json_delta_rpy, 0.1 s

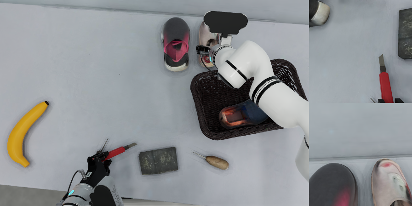R 557 -139 58, 52 3 -85, -5 -100 -6, 48. L 223 151 71, 61 -15 -78, -78 -27 -56, 18. Camera 169 -3 879, 26 3 -97, 3 -100 -3

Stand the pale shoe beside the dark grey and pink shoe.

{"right": {"position": {"x": 0.3, "y": -0.6, "z": -1.8}, "grip": 0.08}, "left": {"position": {"x": -0.6, "y": 0.3, "z": 0.0}, "rotation": {"roll": 0.1, "pitch": -0.3, "yaw": 0.1}, "grip": 0.00}}
